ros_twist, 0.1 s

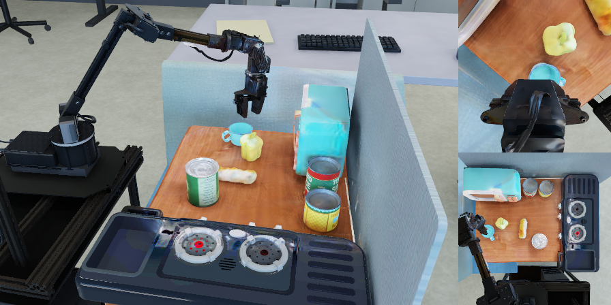R 380 174 88, -7 -6 -100, -72 -69 9, 30. Camera 462 -796 598, -11 83 -55, 99 13 -1

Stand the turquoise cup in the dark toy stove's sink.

twist: {linear: {x: 0.011, y: 0.021, z: -0.009}, angular: {x: 0.00, y: 0.01, z: -0.08}}
gripper: {position: 0.029}
